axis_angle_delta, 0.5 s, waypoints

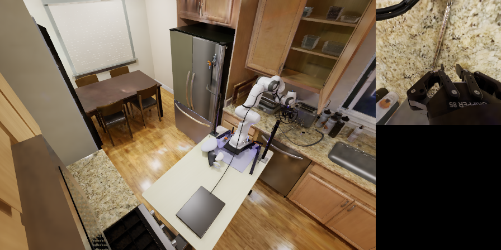R 511 -292 123, -6 -21 -98, 13 97 -21, 37. Camera -1413 -451 1382, 58 49 -65, 65 -76 0

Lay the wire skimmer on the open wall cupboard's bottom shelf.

position: 4.4 -6.4 -1.4; rotation: -0.07 -0.09 -0.99 15.1; gripper: 3.8
